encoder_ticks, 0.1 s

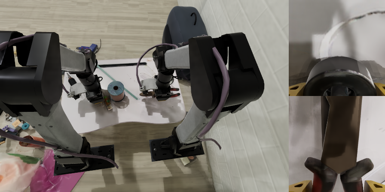R joints 5 101 47 -39 1 -84, 255 -154 44, -3 -1 -100, 100 -1 -3, 44. L joints -5 111 52 -32 1 -107, 290 149 17, -1 0 -100, 98 21 -1, 55. Camera -22 -4 650, 40 -11 -91, -13 -99 7
2104,3197,2588,1607,2060,1089,44,1992,3306,2642,1680,2057,832,55

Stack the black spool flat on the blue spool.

2101,3123,2494,1640,2060,978,0,1992,3306,2642,1680,2057,832,15
